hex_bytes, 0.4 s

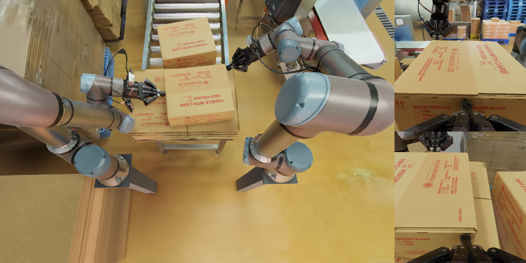R 151 770 626, -73 68 -7, -12 -3 99, 1. L -159 782 487, 88 45 12, 12 3 -99, 0. Camera 1822, 0 93 36, 100 0 0

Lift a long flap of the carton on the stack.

81F801824800800800FFF8037FB804800800800FFF
